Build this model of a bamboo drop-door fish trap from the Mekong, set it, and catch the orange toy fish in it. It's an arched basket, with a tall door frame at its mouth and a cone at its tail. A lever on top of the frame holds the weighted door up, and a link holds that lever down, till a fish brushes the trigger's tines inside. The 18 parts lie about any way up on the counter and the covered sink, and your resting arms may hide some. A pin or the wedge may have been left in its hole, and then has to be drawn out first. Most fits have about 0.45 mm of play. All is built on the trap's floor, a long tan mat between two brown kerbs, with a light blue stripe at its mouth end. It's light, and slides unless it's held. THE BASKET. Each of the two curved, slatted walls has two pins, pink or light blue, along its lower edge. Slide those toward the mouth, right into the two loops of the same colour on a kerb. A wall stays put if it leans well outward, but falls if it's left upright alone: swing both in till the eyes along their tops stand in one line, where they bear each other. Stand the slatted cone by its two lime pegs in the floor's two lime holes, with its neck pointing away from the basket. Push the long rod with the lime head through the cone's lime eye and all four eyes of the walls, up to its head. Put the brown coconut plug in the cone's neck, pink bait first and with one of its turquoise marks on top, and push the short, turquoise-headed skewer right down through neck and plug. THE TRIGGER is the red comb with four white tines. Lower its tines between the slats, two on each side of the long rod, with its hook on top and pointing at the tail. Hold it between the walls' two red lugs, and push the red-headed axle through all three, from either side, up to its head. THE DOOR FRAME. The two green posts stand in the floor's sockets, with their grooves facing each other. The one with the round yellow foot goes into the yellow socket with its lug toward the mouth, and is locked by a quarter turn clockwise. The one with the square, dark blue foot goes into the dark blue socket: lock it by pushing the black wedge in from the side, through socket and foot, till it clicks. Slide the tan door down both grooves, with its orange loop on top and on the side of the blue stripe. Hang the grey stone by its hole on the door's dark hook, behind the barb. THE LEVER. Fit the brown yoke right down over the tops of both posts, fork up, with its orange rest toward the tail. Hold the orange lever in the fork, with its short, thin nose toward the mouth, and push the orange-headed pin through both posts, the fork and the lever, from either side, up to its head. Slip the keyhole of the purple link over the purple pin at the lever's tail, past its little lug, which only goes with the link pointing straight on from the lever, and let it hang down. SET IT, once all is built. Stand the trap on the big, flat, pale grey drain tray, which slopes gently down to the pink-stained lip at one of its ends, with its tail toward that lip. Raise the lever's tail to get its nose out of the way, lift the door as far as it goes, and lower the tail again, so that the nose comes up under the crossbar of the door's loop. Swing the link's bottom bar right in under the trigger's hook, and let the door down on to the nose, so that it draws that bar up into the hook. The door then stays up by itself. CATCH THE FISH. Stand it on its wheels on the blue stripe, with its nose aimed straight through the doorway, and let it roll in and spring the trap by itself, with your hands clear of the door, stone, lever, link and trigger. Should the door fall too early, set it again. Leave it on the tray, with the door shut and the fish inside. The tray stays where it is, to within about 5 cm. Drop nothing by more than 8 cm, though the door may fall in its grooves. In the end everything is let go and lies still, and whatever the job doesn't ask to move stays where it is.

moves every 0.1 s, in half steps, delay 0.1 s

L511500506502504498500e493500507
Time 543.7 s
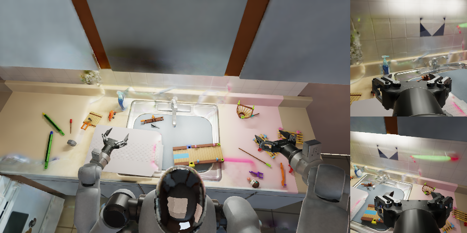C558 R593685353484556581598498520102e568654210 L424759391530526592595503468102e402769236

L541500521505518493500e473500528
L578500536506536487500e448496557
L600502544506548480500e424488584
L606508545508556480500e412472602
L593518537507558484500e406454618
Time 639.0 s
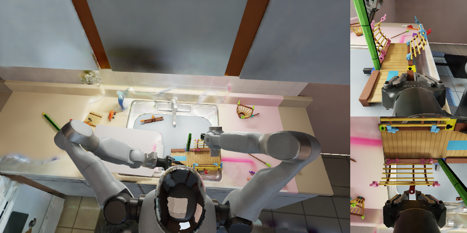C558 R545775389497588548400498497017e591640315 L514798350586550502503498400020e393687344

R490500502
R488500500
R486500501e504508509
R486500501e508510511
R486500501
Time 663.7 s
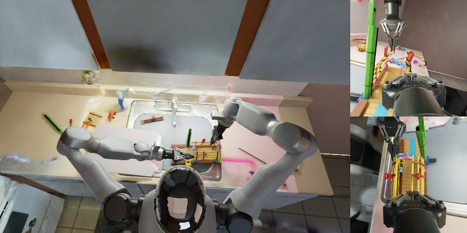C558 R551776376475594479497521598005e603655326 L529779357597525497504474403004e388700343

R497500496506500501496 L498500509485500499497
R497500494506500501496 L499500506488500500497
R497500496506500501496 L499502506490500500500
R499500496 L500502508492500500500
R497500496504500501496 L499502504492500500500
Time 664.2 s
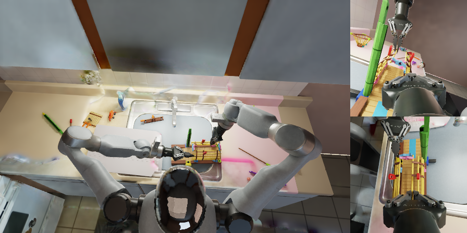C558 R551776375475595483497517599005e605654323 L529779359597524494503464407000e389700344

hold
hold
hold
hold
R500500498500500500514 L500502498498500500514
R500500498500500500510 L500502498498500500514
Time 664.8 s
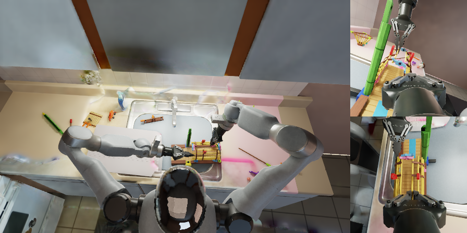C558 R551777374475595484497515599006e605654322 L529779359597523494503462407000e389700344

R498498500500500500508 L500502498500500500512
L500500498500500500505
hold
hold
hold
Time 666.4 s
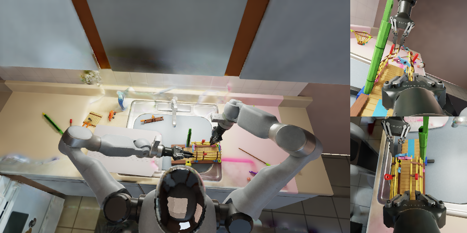C558 R550776376475596485497515599014e605654323 L529779359597524494503462408013e389700344

L500500512
L500500510
R500502498 L501500508
R501502496 L503498504
R501502494
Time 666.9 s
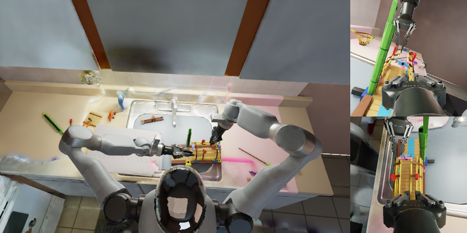C558 R550776376475595485497515599014e605654323 L529779362597524494504462408013e389700345

R500500492
R501500494
hold
hold
hold
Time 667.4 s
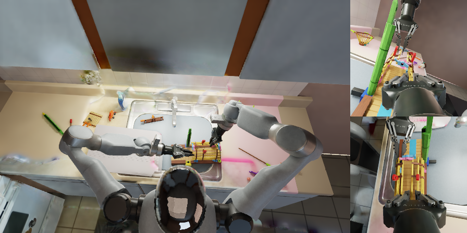C558 R550776374475595484496515599014e605654323 L529779362597524494503462408013e389700345

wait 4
R502496500 L496500501
R502494500 L494498499
R504486501 L486496501
R506480501 L482494501
R510468508502502502500 L472492501
R511460514502504502500 L462490501
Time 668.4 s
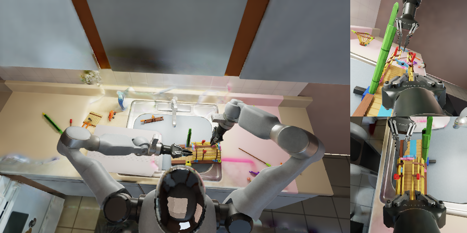C558 R551773374474595484497515599014e606653320 L526778362597524494503462408013e387700342

R512464520507512503500 L458490502
R511470524509518504500 L460490502
R511486524511526506500 L478494500
R507498527515532505500 L494498499
R506506523516534507500
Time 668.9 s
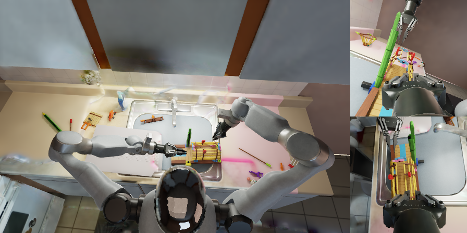C558 R554767381470595497512507599014e610652313 L518776363597524494504462408013e382699336

R502508522514534510500
R504510522514536510500e518500468
R504508522516536507500e510494470
R508508521515534505500
R504510522516534507500
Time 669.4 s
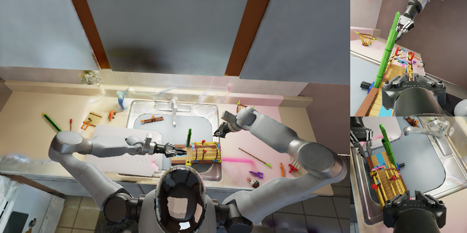C558 R556768389467592522544495590014e617653305 L518776362597524494503462408013e382698336

R504510522514534508500e509500482
R502510520514534508500e500494488
R510510522516534507500
R512514520516532509500
R528518521518532511500e526524487
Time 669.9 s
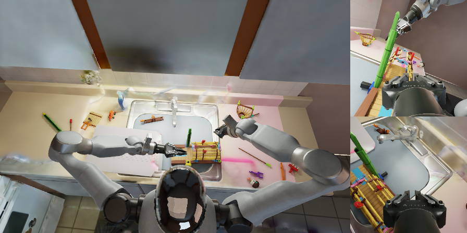C558 R558770397471584545570486570014e621656300 L518776362597524494503462408013e382698336

R539522521518530511500e530530486
R554526518518528511500
R559526521521524512500
R545524512514518510500
R547524511512518510500
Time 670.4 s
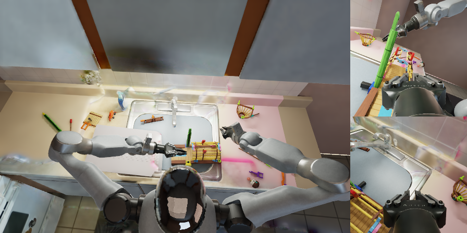C558 R571774404478572566586483547014e630665295 L518776362597524494503462408013e382698336

R555520520518520511500
R549524513514518510500
R550524515514518510500e518536497
R559522523518522511500e520542498
R556526514512520508500
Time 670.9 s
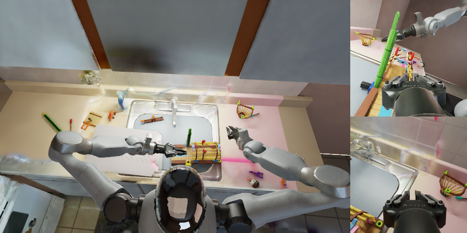C558 R583777409484558580594484530014e636675292 L518776362597524494503462408013e382698336

R554526514514518508500
R559520523520522510500
R554526514512520510500
R552524517514518508500
R560520525520520508500
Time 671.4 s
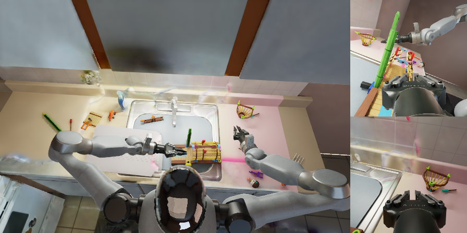C558 R596782414495545589599489512014e640686292 L518776362597524494503462408013e382698336

R554526514514518508500
R547524511511516506500
R541516515511514506500
R539520513509512506500
R529514513509510504500
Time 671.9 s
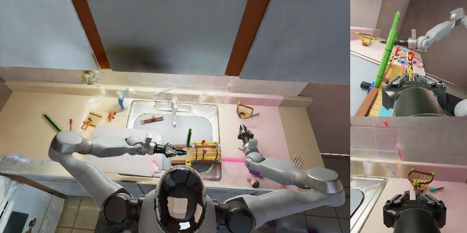C558 R609785418505533594600496496014e641694296 L518776362597524494503462408013e382698336

R518510507504506501500e506528497
R513510506502504502500e508530488
R520506506505506503500
R517508505505506503500
R515506505504506501500
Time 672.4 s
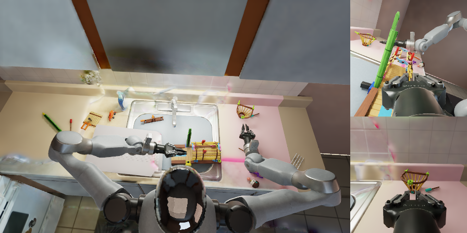C558 R613787420510529595599499490014e642699297 L518776362597524494503462408013e382698336

R511506506504504501500e505524495
R511506506504504501500e506530489
R517508503503506504500
R509506502
hold
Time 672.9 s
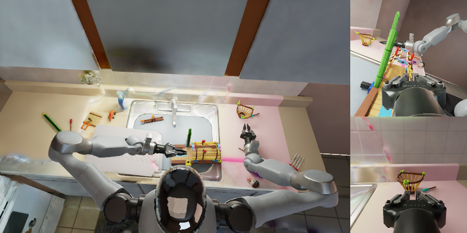C558 R616788421513526596599501486014e643703297 L518776362597524494503462408013e382698336

hold
hold
R502506520
R504510540
R505510548
R506510542e492518524
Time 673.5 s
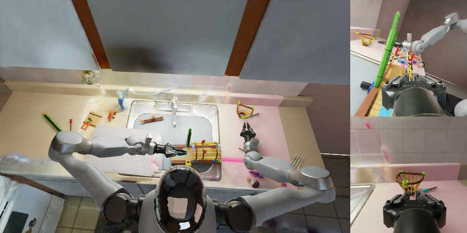C558 R617789425514526596599501485014e641704301 L518776362597524494503462408013e382698336

R504508534e496522513
R504506524
R503506518
R501506518
R501506516e499516504
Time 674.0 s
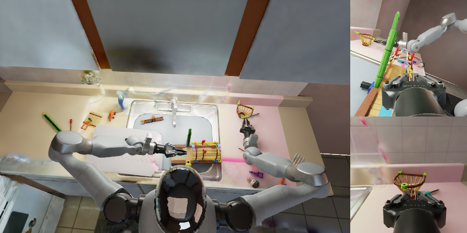C558 R618791432514526596599501485014e640707306 L518776362597524494503462408013e382698336

R501504514e500516500
R503504507
R503504507
R502504510
R498504513
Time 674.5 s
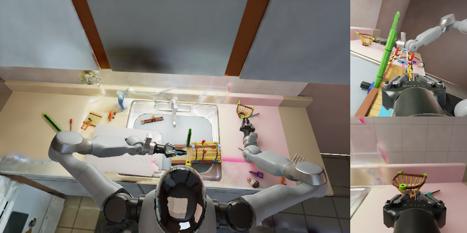C558 R619792435514526596599501485014e640708307 L518776362597524494503462408013e382698336

R500502508
hold
R500500500500498500486
R500502500500498500486
R502502500500500500493
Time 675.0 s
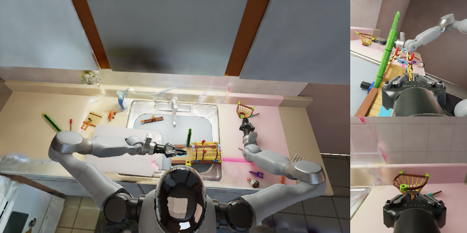C558 R618792437513526596599501486006e639709308 L518776362597524494503462408013e382698336

hold
hold
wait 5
R500486500
R500472500
R500450500
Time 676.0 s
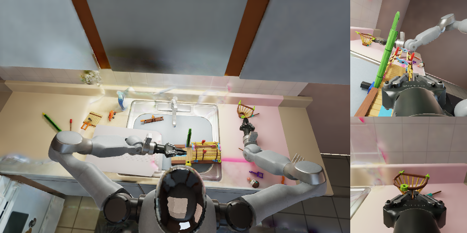C558 R619791436513526596599501486005e640708307 L518776362597524494503462408013e382698336

R498434502
R499430504
R499432504
R499454504
R498476502
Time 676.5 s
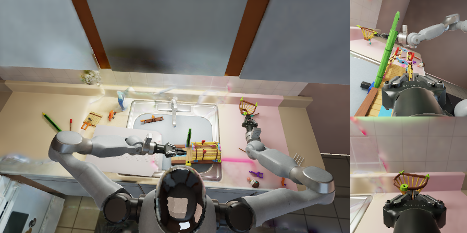C558 R619779436513527596599501486005e642705300 L518776362597524494503462408013e382698336

R498492502
R500492502
R500492502
R500494502
R500496502
hold
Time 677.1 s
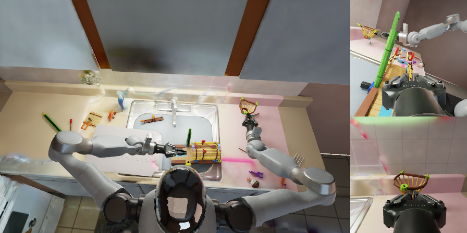C558 R619778436513526596599501486005e642704298 L518776362597524494503462408013e382698336

hold
R495496497495494495496 L500500478
R492494491490488490496 L501502453
R491490487486482488496 L516506434501502504500
R489490486481480487496 L528512432501502508500
R497488493488488492496 L523506451
R493488493491488494496 L531512458503504506500e528486529
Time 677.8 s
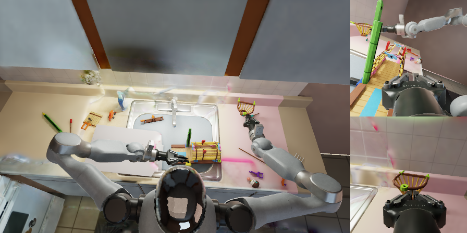C558 R616777434504536593600491499005e644703292 L521778351596528494505463407013e382698336

R489496486484482491496 L544524461506504511500e546484548
R494490489486484490496 L544522455504506511500
R497486493488486490496 L547524458505504513500
R494492489486484488496 L554530461507504515500
R496490489486484488496 L559526458507506513500
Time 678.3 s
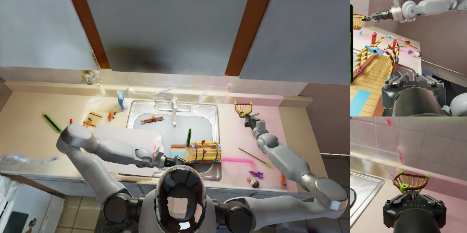C558 R613775431494548588597483516005e644701287 L531785343592538494507469405013e392696345

R496490489486482488496 L558528461505506513500
R494490489483482487496 L558530463505506515500e590494556
R497490493486486490496 L547524469504504511500e580492544
R492488491484482489496 L543520471504504511500
R491490485479476484496 L546524473505504513500
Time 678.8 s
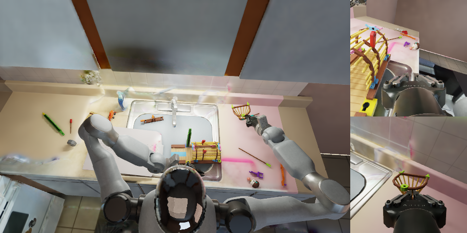C558 R611774428486561578591477534005e644698286 L544792335587549493507474404013e410695358

R490484488478474482496e485446529 L531512480503504507500
R490484488479476484496e480436536 L511504494
R493486485478476482496
R495488485478474482496
R491486483478474482496
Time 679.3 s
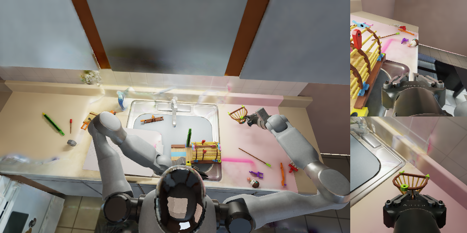C558 R607772423480577560577474559005e640686293 L549794332584553493506476403013e419695362

R493488483476476482496e457424551
R486488478476476482496e449420552
R487490474478476480496
R479494463478476480496
R471498457476476480496
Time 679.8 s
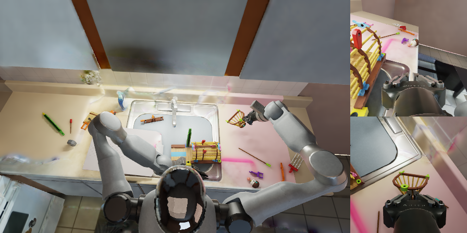C558 R602771416482591538557478579005e630670304 L549794332584553493507476403013e419695362

R464498452474474481496e438438540
R462498450474474482496e433438541
R464498448476476480496
R463500446476476480496
R461500444474474482496
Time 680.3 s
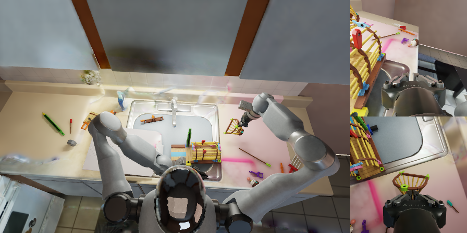C558 R594770403492599514535490593005e616657313 L549794332584553493507476403013e419695362

R461500446474474482496
R461502446476476480496e422462537
R459504445474474481496e418464538
R463502444474474481496
R466502451477478484496
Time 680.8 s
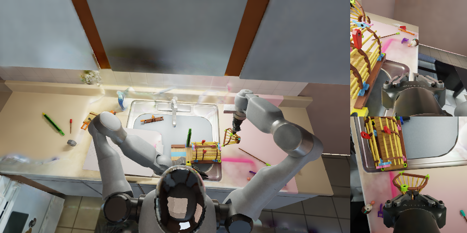C558 R584770389507599492513507599005e600649321 L549794332584553493507476403013e419695362

R475502466484484489496
R481502473488488490496
R481502473488488490496
R480502471486488492496
R485502476489490494496
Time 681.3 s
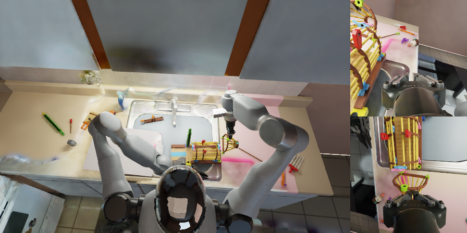C558 R579770381519596481502519598005e589647326 L549794332584553493507476403013e419695362

R491504487493494495496
R491504487495496497496
R491502487495496497496
R491502485493494495496
R490500488493494495496
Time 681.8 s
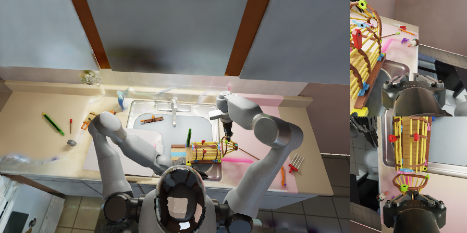C558 R577770377523595477497524597005e585647328 L549794332584553493507476403013e419695362

R489502486493494495496
R492502489495496497496
R497504493e505506505
R499502494e509506502
R497502494
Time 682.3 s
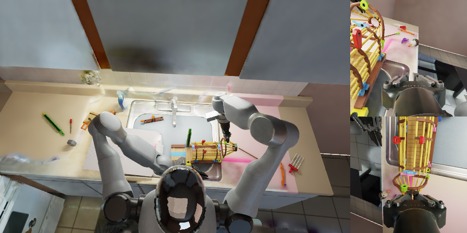C558 R575770376527593475495527596005e583647329 L549794332584553493507476403013e419695362

R497502496
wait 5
R496502499
R492502500
R488502500
R486502501
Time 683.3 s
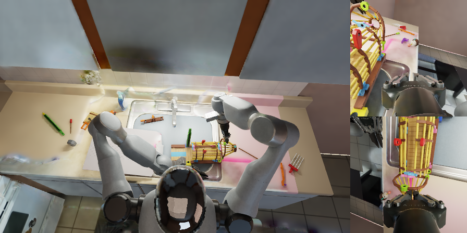C558 R574770375526593474495528596005e583647330 L549794332584553493507476403013e419695362

R492506501
R498512500
R500510500
R500510500
R500512500
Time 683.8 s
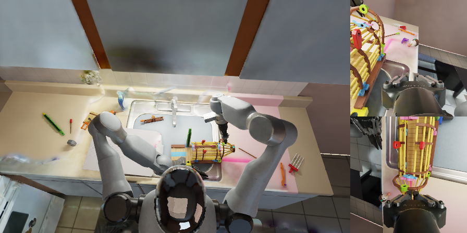C558 R573772375526593474495528596005e583648331 L549794332584553493507476403013e419695362

R500510500
R500510500
R500512500
R500508500
R500508500
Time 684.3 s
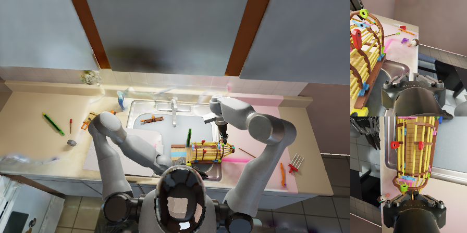C558 R572774375526593474495528596005e583649332 L549794332584553493507476403013e419695362

R500512502
R500512500e509510506
R500510500e509510506
R500512500
R502510500
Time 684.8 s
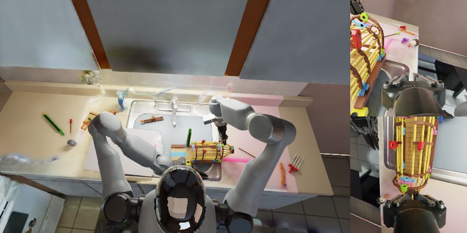C558 R572777375526593474495528596005e584651333 L549794332584553493507476403013e419695362

R502512500
R500512502
R500510500
R502510500
R502512502
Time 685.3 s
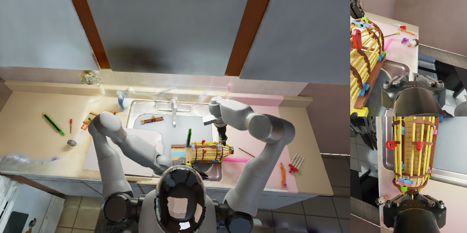C558 R572779375526593474495528596005e584652334 L549794332584553493507476403013e419695362

R500512500
R500508502
R500506502
R500506502
R500500500
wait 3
R500500500500500500514
R500500500500500500512
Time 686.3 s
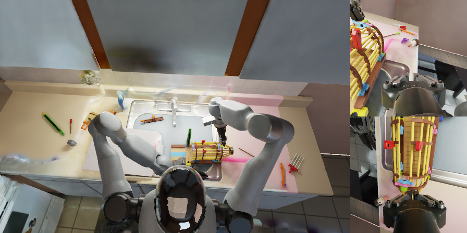C558 R572781375526593474495528596005e584653335 L549794332584553493507476403013e419695362

R500500500500500500510
hold
hold
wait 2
R496488503
R493472507
